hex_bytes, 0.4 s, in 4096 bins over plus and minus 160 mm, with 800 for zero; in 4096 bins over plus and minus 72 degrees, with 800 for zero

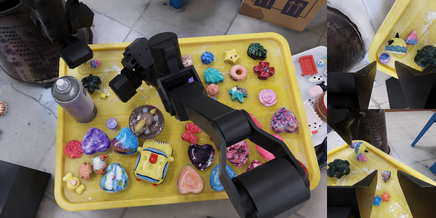R -83 637 343, -60 52 61, 71 -2 71, 35. L -241 641 360, -4 99 -15, 62 -9 -78, 34. Camera 679, 0 95 32, 100 0 0

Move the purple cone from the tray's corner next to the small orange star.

80080080080080080095A80984483C80980880D9B4
